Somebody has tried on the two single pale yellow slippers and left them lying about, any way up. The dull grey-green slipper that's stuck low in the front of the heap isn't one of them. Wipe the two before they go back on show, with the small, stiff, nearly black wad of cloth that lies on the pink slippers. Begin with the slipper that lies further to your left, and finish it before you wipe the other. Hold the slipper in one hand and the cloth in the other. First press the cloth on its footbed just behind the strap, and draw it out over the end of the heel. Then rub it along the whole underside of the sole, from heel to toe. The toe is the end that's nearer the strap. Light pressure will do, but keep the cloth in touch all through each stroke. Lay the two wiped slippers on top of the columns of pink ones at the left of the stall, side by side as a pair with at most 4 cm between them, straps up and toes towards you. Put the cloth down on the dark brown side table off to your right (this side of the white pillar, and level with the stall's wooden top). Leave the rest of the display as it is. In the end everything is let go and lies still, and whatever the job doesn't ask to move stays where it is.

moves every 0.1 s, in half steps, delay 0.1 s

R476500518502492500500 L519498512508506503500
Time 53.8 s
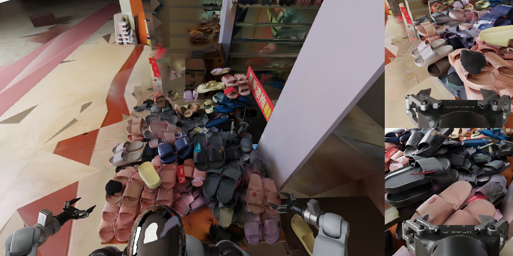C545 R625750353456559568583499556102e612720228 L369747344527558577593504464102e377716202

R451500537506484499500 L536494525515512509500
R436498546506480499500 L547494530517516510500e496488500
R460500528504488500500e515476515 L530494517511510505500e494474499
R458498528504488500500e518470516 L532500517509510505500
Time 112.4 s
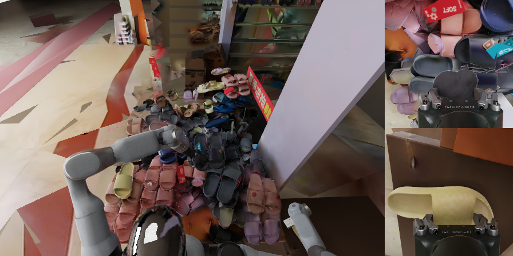C545 R689812329548588500477513596077e626700256 L521719390554584511514478597072e407638328

R500436504
R501456508
R501484506
hold
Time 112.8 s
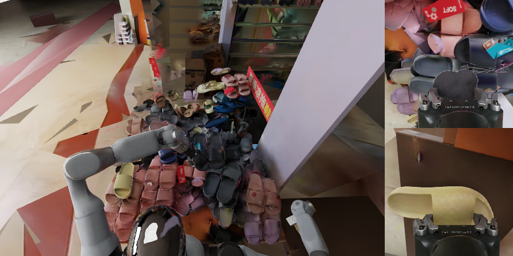C545 R689804329548588500477513596077e625701250 L521719390554584511514478597072e407638328

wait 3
R497470492506484495490
R492442483511470491490 L498500500
R490460481510482495490
R485460485508480495490
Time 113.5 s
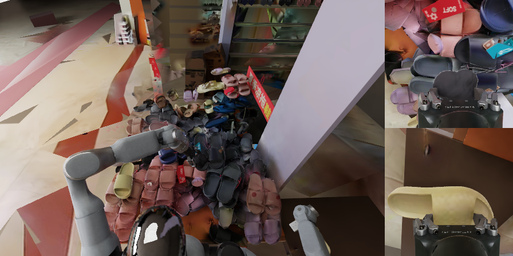C545 R689797327551585509466510593077e621702240 L521719390553584511514478597072e407638328

R481444488511468491490
R488460481507482493490
R480462484507480493490
R473444492511468489490
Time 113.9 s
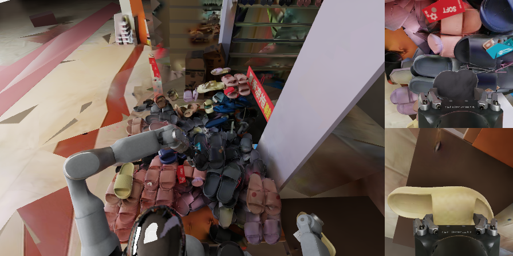C545 R686789325553582523451507587077e615702227 L521719390554584511513478597072e407638328

R482462482507482493490
R477462488506480495490 L500500500
R466446499509468491490 L500502500
R479460486505482493490e459498454 L500502500
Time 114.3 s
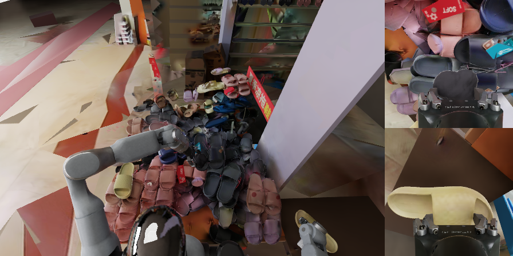C545 R681779324552576538436505576077e607700216 L521719390554584511513478597072e407638328

R473464490505482493490e462498461 L498500500
R460448506509470491490
R470458497505478493490
R468462501503480494490 L500500500
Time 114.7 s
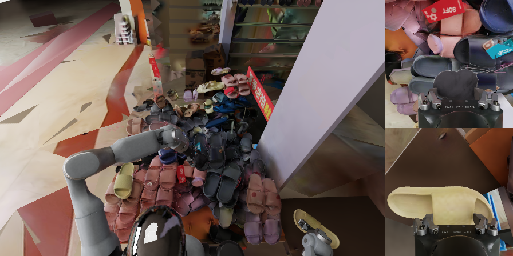C545 R675770323548572550424506565077e598697207 L521719390554584511513478597072e407638328

R455454510505472493490e463494469 L500500500500502502490
R462460504505478493490e465502473
R462462506505478493490
R449456517505472493490
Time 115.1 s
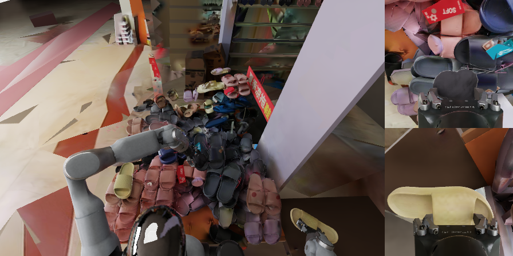C545 R668763324542568560414508551077e591696202 L521719390553584511514478597072e407638328

R457462512504476496490
R453466514501476494490e479512486 L500500502
R445464517501474494490e479520486
R450464521506476495490
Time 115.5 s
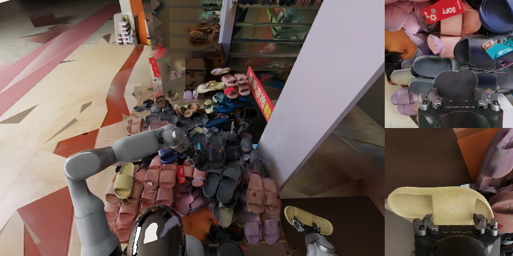C545 R657756326533566568407511534077e587694199 L521719390553584511514478597072e407638328

R450470521503476494490
R442472524501474494490
R444474523501474494490e494520497
R446478523501474494490e496532496
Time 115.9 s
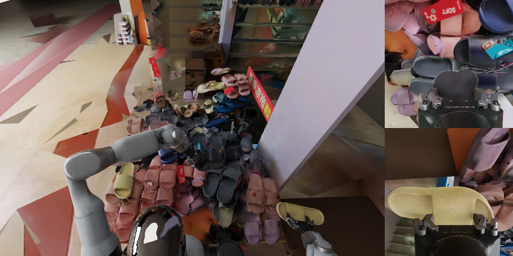C545 R645749331521564574402515514077e584694197 L521719390553584511514478597072e407638328

R441476530503474494490
R443478530501476494490
R441484530501474494490
R435488534501472494490e515524509
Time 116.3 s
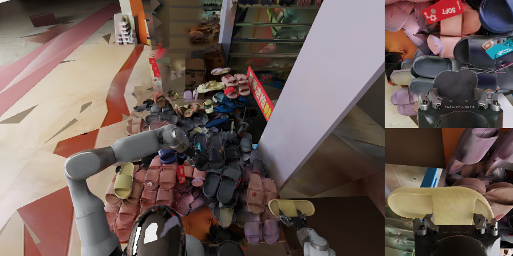C545 R634745337510562578402520497077e585697197 L521719390553584511514478597072e407638328

R437490532499474494490e517534510 L498502500
R437484536502474496490
R433488536501472494490
R437490534499474494490
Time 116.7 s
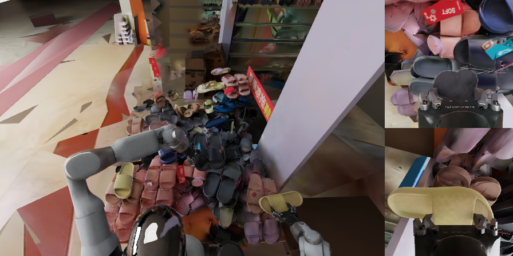C545 R621744343498562579405524479077e589700200 L521719390553584511514478597072e407638328

R433492532499474494490e530518521
R433492534499472494490e532526525
R433490536502472496490
R433492534499472494490
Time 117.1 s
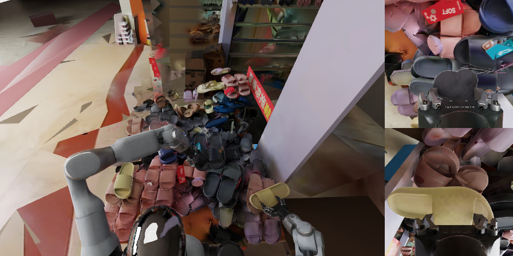C545 R609742349486563577412527462077e595702204 L521719390553584511515478597072e407638328

R431490533499472494490
R431492533499472494490e540510536
R433492530499472494490e540514538
R431490533501472494490
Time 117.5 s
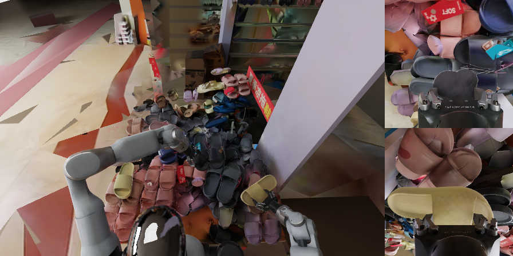C545 R597741354476564573420530448077e601702210 L521719390553584511514478597072e407638328

R433490530501474494490
R430490529499472494490
R428490527499470494490 Le494508505
R434492524499474494490 Le494508505
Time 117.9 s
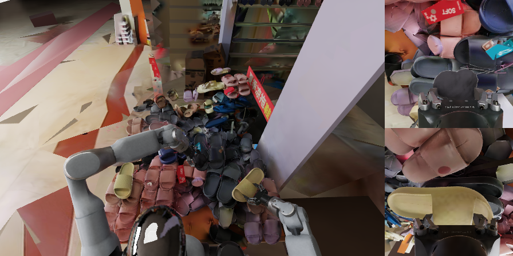C545 R584739360466565568433534434077e609703219 L521719390553584511514478596072e407638328

R436492524497474492490e540506561 L500500500
R430492523497472492490e543506570
R434488524499474494490
R436490520499474492490
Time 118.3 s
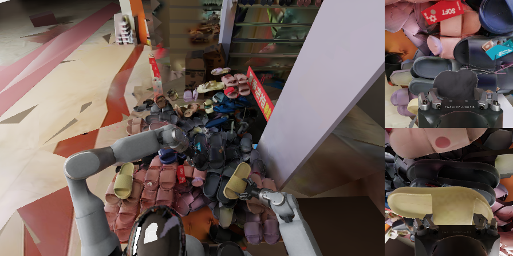C545 R571738364458568559448536422077e617702232 L521719390553584511514478597072e407639329

R432490520497472492490
R435494516497476492490
R437494516497476490490
R431494513495472490490 L500502500
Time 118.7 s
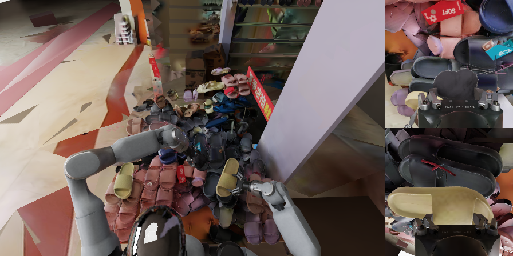C545 R558736368452572550465537414077e624701246 L521720390553584511515478597072e407639329

R437492512495476492490
R439494510495476490490
R430492507495472488490
R438492506497476490490 L500502500
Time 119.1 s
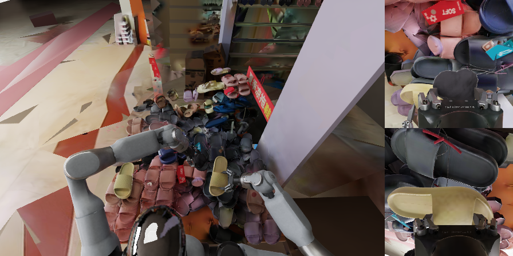C545 R545735370450577539484535408077e627699263 L521720390553584511514478597072e406639329

R442490501499478490490 L500504500
R444490499497478488490 L502504500
R443490497497478490490 L502504500
R466492501499488494490
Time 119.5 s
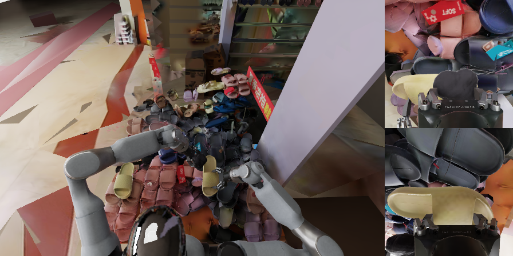C545 R533734370451582528503534406077e627697281 L521720390553584511514478597072e406639329

R474492498500490496490
R476492496499488494490 L502502498
R474492496501488494490 L502504498
R478494498502492496490 L502504498
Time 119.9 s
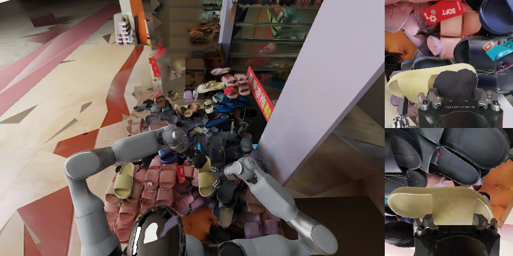C545 R528733369452584525511533406077e626696289 L521720390553584511514478597072e406639329

R482496496500494496490
R485496495500494498490e495480515
R486496497500494498490e497478510 L502502498
R490496499
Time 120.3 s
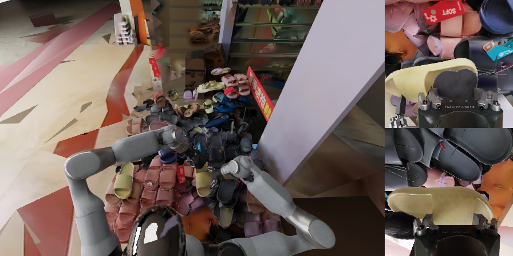C545 R525732368453585523515533407077e625694293 L521721390553584511514478597072e406639329

R488498499500496498490
R490498497500494498490
R492498497
R496498500
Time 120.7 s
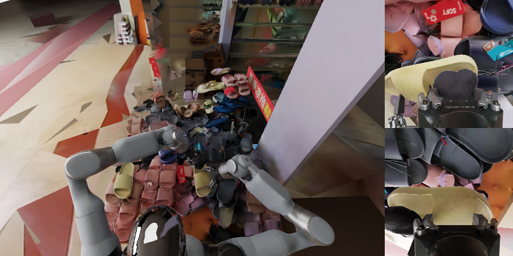C545 R523732368453586522518533407077e625692295 L521721390553584511514478597072e406640329

hold
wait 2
L501516490
L502532482
L500536480
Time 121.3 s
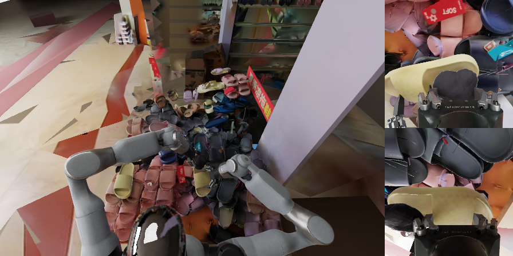C545 R523732368453586522519533408077e625692295 L522724388553584511514478596072e406640330

L499530490
L498522498
L496522502
Re500486498 L494512505
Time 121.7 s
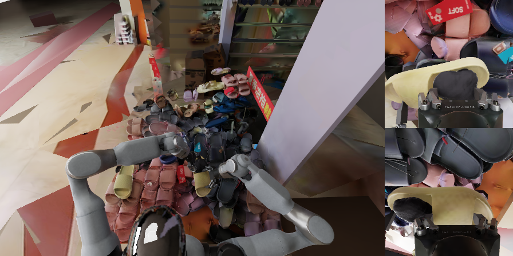C545 R523732368454586521519533408077e625692295 L522728387553584511515478596072e406641331

Re500484496 L494506505
L493502513
L490500521
L486498540
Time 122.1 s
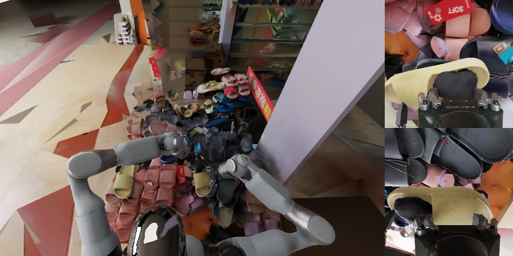C545 R523732368454586521519533408077e625691295 L522729387554584510515478596072e406642332

L483498554
L480498564
L476500567
L474500567
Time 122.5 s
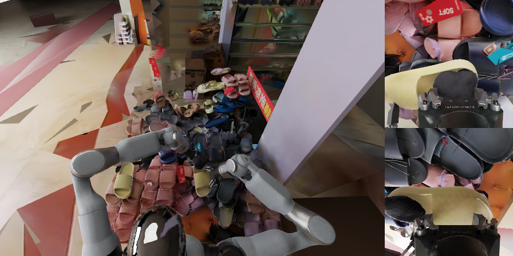C545 R523732368454586521519533407077e625690294 L521727394554583509516479596072e408643333

Re500486496 L474502567
Re500484496 L478502564e508526521
L478500564e508528523
L476500565
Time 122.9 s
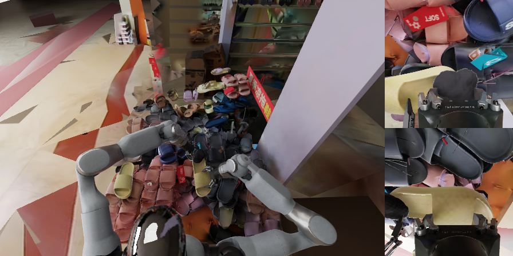C545 R523732368454586521519533407077e625689294 L519725404554584509516479596072e411646336

L476500567
R494496503495500511490 L476480565
R491490507488502523490 L476458561
R497492512492504519490 L482460548
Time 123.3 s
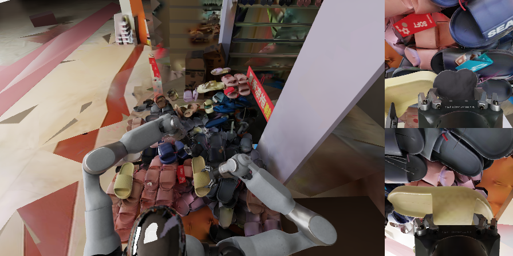C545 R521730368449584519518532407077e625689293 L516723414553584509516479597072e413649339

R500492520490506521490 L481462536497494486490
R490484517487504529490 L477460530491492473490e449540511
R491482529483506534490 L461458534489488465490e427550509
R489480529483504534490 L459460530486488463490
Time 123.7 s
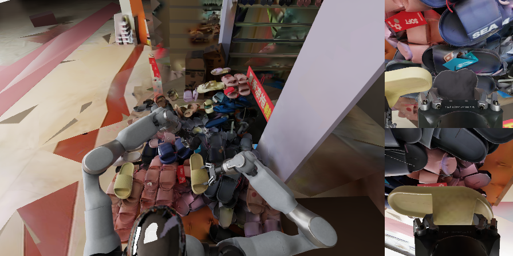C545 R518726370433573513512528405077e625691292 L513715421563577509509481598072e409653341

R489480531483504534490 L460468522486488463490
R485478532483506534490 L456472520486488463490
R483478534483506532490 L454476518486488463490
R483478532485504532490 L455476516487490465490
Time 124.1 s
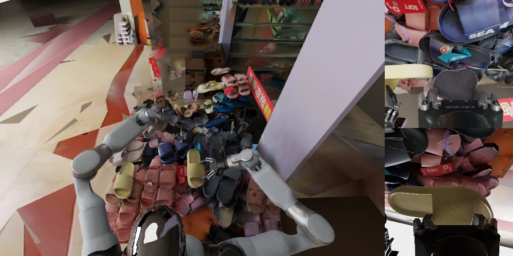C545 R514719375417555508504520402077e625692294 L505708426581559509497490599072e396663340

R483478532485504534490 L453478514487490465490
R483478534483504534490 L453478512486488463490
R481478534483504532490e492496527 L451482513486488463490
R479478534483504532490e491496529 L453484510487490465490
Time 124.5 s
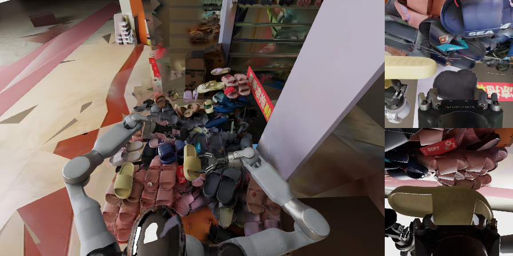C545 R509710381405530504499509400077e624693299 L495702429594533511487504599072e383674338

R479478534483504532490 L453482510487490465490
R479478534483504532490 L451482513487488465490
R479480534483502532490 L451486511487488465490
R477478534483502532490 L453486508487488465490
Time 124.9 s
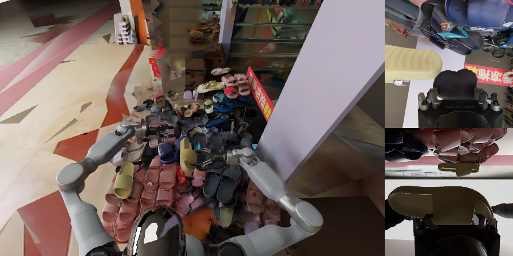C545 R504702387400506503497498400077e622694305 L486698431598510517482517597072e375684334

R475476534483502532490 L455486508487488465490
R473474533485502534490 L455484508488490463490
R471476533485502532490 L456486506488490463490
R469478533483502532490e478500542 L456488506487490465490e480522482
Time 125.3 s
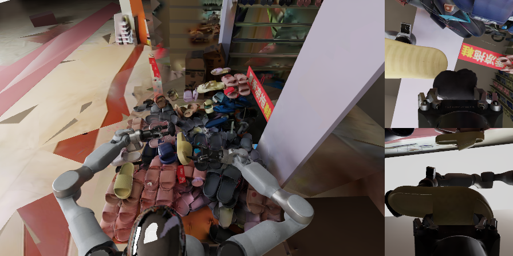C545 R499695392401484504497489401077e619697311 L478695433596488524481529594072e370691331

R471478531485502530490e476494542 L460488506487490469490e484512483
R472488525488502521490 L470492503492492475490
R478490522490502519490 L474494502492494479490
R487502513493500509490 L486498501495496488490
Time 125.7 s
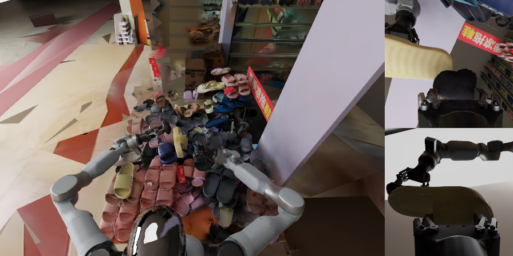C545 R494688397407464508500480402077e615697319 L471693435590470531482541589072e367695328

R489504511495500507490e488486517 L486494503497496490490e498490498
R491498513495502509490e486482519 L486490503497496488490e500486500
R485502509495500507490 L490496499497498490490
R489504507494498505490 L494494497499498492490
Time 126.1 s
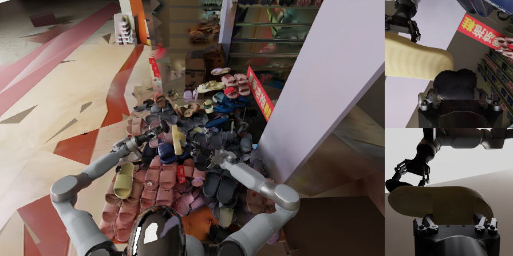C545 R491686399410457510501477403077e612697323 L468692436586464536483545587072e367695327

R491504507494500505490 L492496499499498494490
R493504509496500504490 L490498501497498494490e500488500
R493504509496500504490e489486515 L490496503497498494490e502484502
R493504509496500504490e489484515 L496496498499498494490
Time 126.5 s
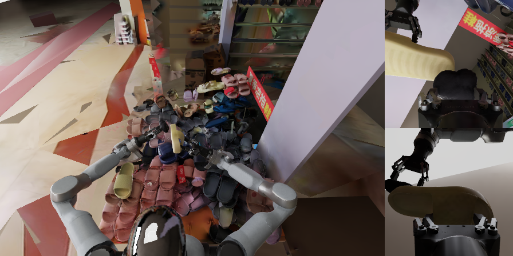C545 R490684400413452510503475403077e611697325 L467691436584460538484548586072e366695327

R491506507496500502490 L498492498499500494490
R494508505 L498498498
R498510504
R500512504
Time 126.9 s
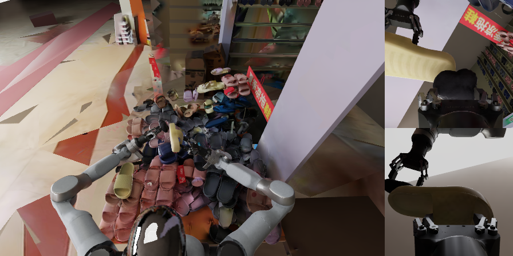C545 R489683401414450510504474403077e609696327 L466691436582458538485549586072e367695328

R500510504
R500510504
R500510504
R500508502
R500504502
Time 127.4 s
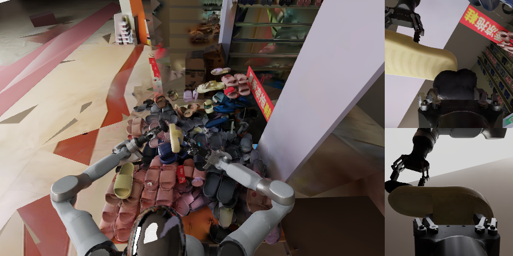C545 R489684401414450511503473404077e609696327 L466691436583458538485549586072e367695328

hold
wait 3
L508508495498502504490
L515518493499504510490
L522514496499504508490
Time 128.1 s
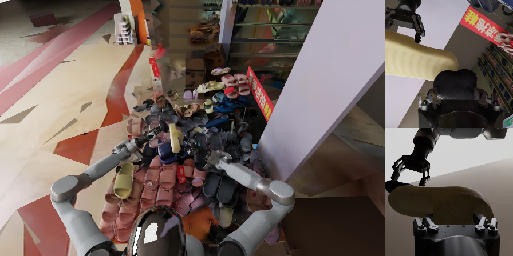C545 R489685401414451511503473404077e609696327 L467692435584461537485549586072e367694328

L524504502
L527500506e515482515
L527500506e515480515
Re498488502 L518500500
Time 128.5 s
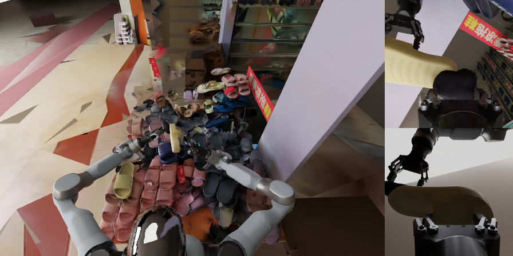C545 R489684402414451511503473404077e609695327 L472693436585462537485549586072e369693329

Re498486502 L510500497
R496500498 L507496485
L508494475
L514488455
